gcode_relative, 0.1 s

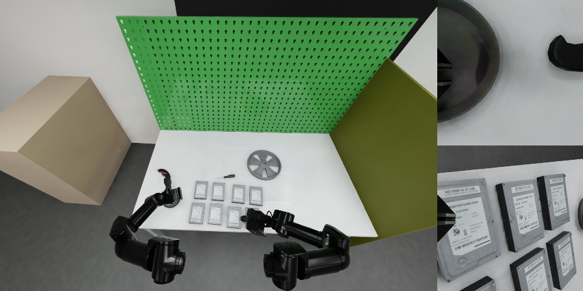R 281 -124 79, 22 70 -68, 96 -29 0, 0. L 438 387 26, 31 11 -95, 31 -95 -1, 11. Camera -51 15 1299, 62 3 -79, 4 -100 0

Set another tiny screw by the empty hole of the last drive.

T2 G91 G1 X-0.2 Y0.5 Z-0.5 A0.0 B0.0 C0.0 S9.7
